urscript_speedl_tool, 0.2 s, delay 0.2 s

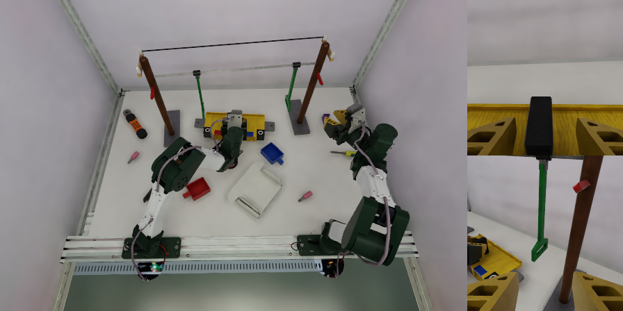R 319 691 540, -54 6 84, 84 -5 54, 37. L -4 859 662, 7 18 98, 100 0 -7, 43. Camera 950, -1 87 50, 100 1 0

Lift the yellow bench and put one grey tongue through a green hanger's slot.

speedl(in_tool([0.001, 0.001, -0.001, 0.00, 0.00, 0.00]), a=5) # right
rq_move(154) # right
speedl(in_tool([0.000, 0.000, 0.000, 0.00, 0.00, 0.00]), a=5) # left
rq_move(133) # left
